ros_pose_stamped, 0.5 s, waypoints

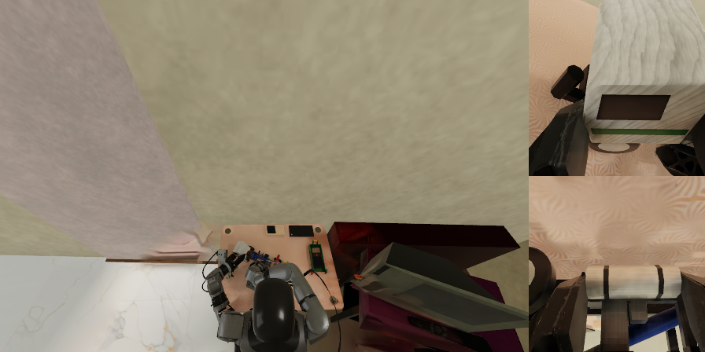R 272 51 29, 46 -19 -87, 38 92 0, 54. L 312 158 76, 75 -59 -30, -30 -71 63, 56. Camera -55 50 1145, 64 0 -77, 2 -100 2
right_pose: {position: {x: 0.2721, y: 0.0509, z: 0.0286}, orientation: {x: 0.188, y: 0.948, z: -0.048, w: 0.253}}
right_gripper: {position: 0.0541}
left_pose: {position: {x: 0.3116, y: 0.1580, z: 0.0763}, orientation: {x: 0.807, y: 0.024, z: 0.454, w: 0.377}}
left_gripper: {position: 0.0560}

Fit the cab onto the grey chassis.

right_pose: {position: {x: 0.2717, y: 0.0509, z: 0.0285}, orientation: {x: 0.185, y: 0.948, z: -0.047, w: 0.254}}
right_gripper: {position: 0.0130}
left_pose: {position: {x: 0.3077, y: 0.1559, z: 0.0783}, orientation: {x: 0.816, y: -0.011, z: 0.474, w: 0.330}}
left_gripper: {position: 0.0153}
